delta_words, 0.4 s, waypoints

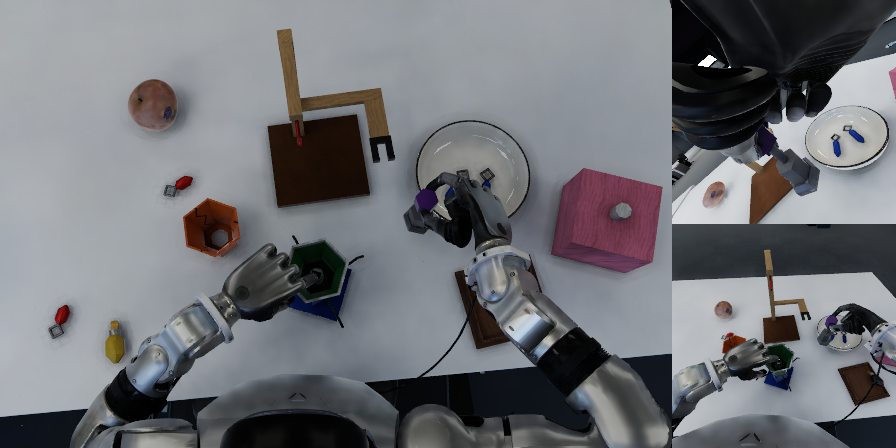R 119 761 231, -69 68 25, -30 4 -95, 25, tips -12 -78 136, -12 -115 134, 0 -77 86, 15 -79 83, 27 -83 74. L -51 826 128, 41 91 5, 70 -35 62, 21, tips 1 79 132, -2 114 131, 6 81 79, 21 84 75, 35 84 71. Camera 956, 0 97 26, 100 0 0

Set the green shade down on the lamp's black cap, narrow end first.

R right 0 close 13t500500500i500501500 L left 7 up 18 near 2 tipaway 0 open 4t500501500i500500500m500500500r500500500
